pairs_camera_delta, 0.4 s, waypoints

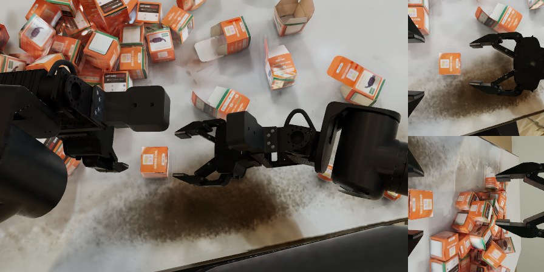R -42 34 754, -92 9 39, 3 -96 29, 67. L -130 14 671, 25 28 93, -3 96 -28, 59. Camera 828, 0 -28 -96

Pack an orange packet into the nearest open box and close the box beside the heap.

R: position x=+1 y=-1 z=+0 rotation rx=+0.0 ry=+0.2 rz=+0.1 grip=+1 | L: position x=+0 y=+0 z=+0 grip=+1
